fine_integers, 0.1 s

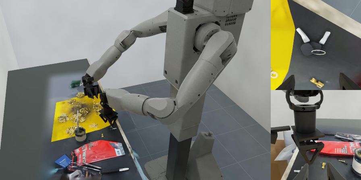R 544 -249 170, 1 100 0, 100 -1 0, 23. L 513 -84 67, -1 -1 -100, -40 92 -1, 55. Base. Camera 865 1070 1138, -35 -75 -57, -91 42 0
54430,-24857,16962,-12193,-12036,-12204,2261,51344,-8362,6665,6320,-30634,132,5470,0,0,0

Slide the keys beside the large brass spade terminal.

54459,-24883,16962,-12200,-12030,-12211,2296,50903,-8809,6431,4567,-31066,-23,5788,0,0,0
